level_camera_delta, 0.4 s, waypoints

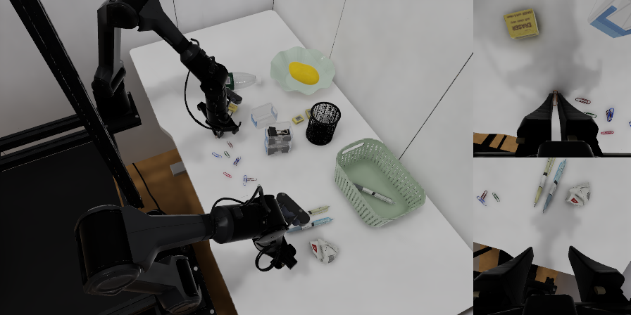R 68 768 267, 11 98 14, 66 3 -75, 63. L -58 871 656, 1 100 -1, 75 -1 -66, 7. Camera 883, -1 84 54, 100 1 0

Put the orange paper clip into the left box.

R498507501501500503501 L497504502501500501494
